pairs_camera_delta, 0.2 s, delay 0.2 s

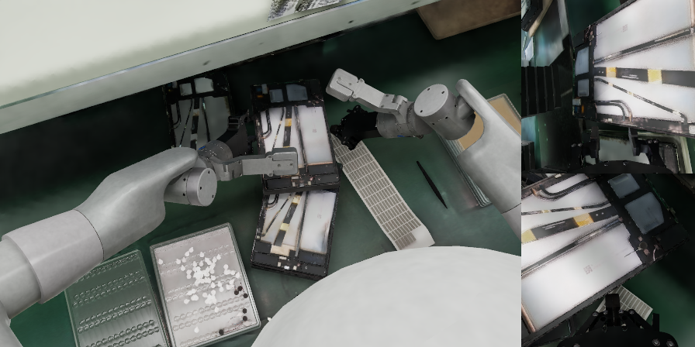R 157 -91 915, -54 2 84, 37 -89 26, 0. L -23 -89 886, 37 -42 83, 10 90 42, 37. Camera 905, 0 -36 -93

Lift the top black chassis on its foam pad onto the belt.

R: position x=-12 y=-61 z=+17 rotation rx=+0.6 ry=-0.3 rz=+2.5 | L: position x=+5 y=-42 z=+14 rotation rx=+0.2 ry=-1.4 rz=-5.9 grip=+1
